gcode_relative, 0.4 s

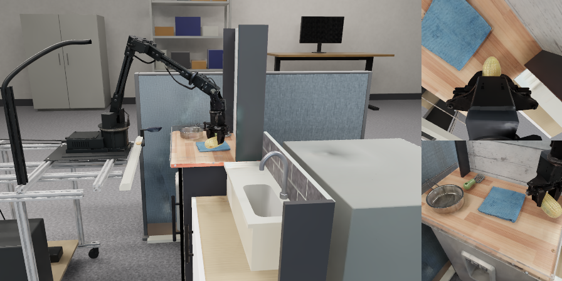R 338 -94 56, 4 2 -100, 72 -69 2, 30. Camera 223 -1130 369, 9 95 -29, 100 -9 0

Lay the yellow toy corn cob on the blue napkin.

G91 G1 X-0.3 Y-0.5 Z0.2 A0.0 B0.0 C0.0 S23.6
